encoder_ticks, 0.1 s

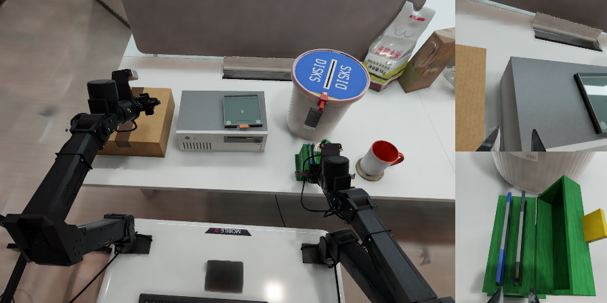R joints 15 38 24 -23 12 9, 253 -276 123, 78 -2 -62, -2 -100 0, 14. L joints -1 64 59 -25 18 -13, 363 253 265, 81 -31 -50, -13 -92 36, 23. Camera -186 -9 864, 54 3 -84, 6 -100 1
2219,2483,2318,1787,2190,2156,14,2036,2774,2725,1761,2251,1902,23

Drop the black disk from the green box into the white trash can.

2217,2486,2315,1791,2190,2156,13,2036,2774,2725,1761,2251,1902,24
